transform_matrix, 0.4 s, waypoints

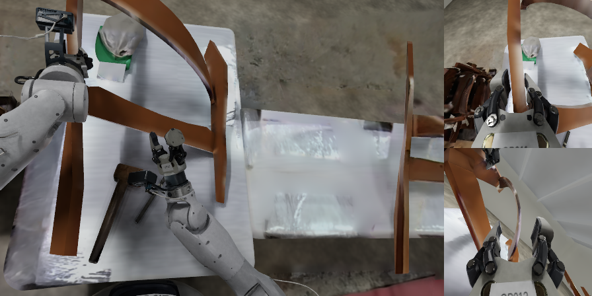R 524 17 265, 78 35 52, -14 -71 69, 65. L 690 249 348, 90 15 -41, 13 -99 -9, 29. Camera 148 8 951, 44 -20 -88, -2 -98 21
right matrix: -0.607 -0.142 0.782 0.524 0.615 -0.706 0.349 0.017 0.503 0.693 0.517 0.265; gripper: 0.065
left matrix: 0.413 0.130 0.901 0.690 -0.024 -0.988 0.154 0.249 0.910 -0.085 -0.405 0.348; gripper: 0.029

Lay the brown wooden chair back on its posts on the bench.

right matrix: -0.531 -0.079 0.843 0.518 0.573 -0.767 0.289 -0.038 0.624 0.637 0.453 0.282
left matrix: 0.416 0.102 0.904 0.687 0.183 -0.983 0.027 0.355 0.891 0.154 -0.428 0.234; gripper: 0.000
